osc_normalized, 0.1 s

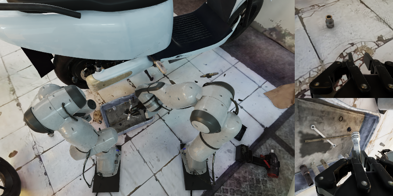R 266 138 148, -10 69 -71, -54 57 63, 15. L 242 611 78, -3 71 -70, 100 7 2, 33. Camera -188 14 1208, 47 0 -88, -2 -100 -1

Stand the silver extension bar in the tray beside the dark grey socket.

[0.082, -0.029, -0.017, -0.004, -0.101, 0.039, 1.00, -0.039, 0.059, 0.004, -0.005, 0.005, 0.043, 0.25]
